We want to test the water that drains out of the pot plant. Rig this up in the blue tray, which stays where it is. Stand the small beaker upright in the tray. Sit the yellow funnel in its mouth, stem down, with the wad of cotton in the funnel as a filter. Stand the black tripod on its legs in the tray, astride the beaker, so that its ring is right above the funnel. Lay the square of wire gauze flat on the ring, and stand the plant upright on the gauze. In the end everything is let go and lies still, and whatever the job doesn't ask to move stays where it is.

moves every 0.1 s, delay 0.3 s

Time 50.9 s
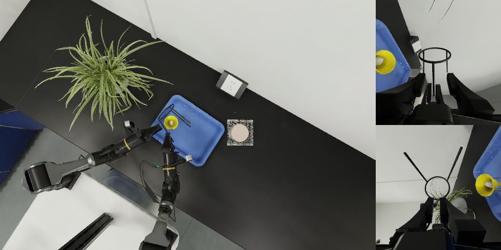C584 R476725263492500600500600499005 L470723270586498551498400500045

L503504504499501501460
L501503503499501501469
L501502503499501501489
R500502500 L500500503499500500495
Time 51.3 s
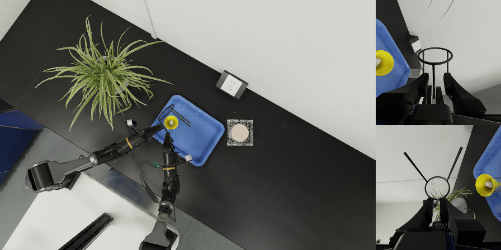C584 R476725263492500600500600500005 L472724271586498550498400500021

L500500502499500500495
L500500502499500500495
L500500502
L500500502
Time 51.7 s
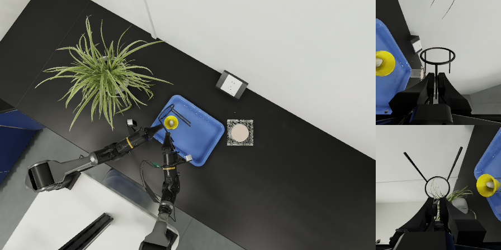C584 R476725263492500600500600500005 L472724271587499550499400500005

L500500502
hold
hold
hold
hold
